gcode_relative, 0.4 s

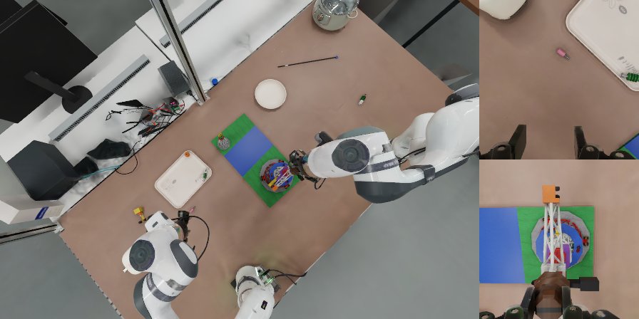R 308 -3 434, 3 2 -100, -100 0 -3, 26. L 441 473 343, -2 -3 -100, 74 -68 1, 45. Camera 409 205 1181, 10 -9 -99, -68 -74 0

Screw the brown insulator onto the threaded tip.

T1 G91 G1 X0.0 Y0.0 Z0.0 A-0.3 B0.0 C0.4 S0.4
T2 G91 G1 X0.0 Y0.0 Z0.0 A0.0 B0.0 C0.0 S45.6
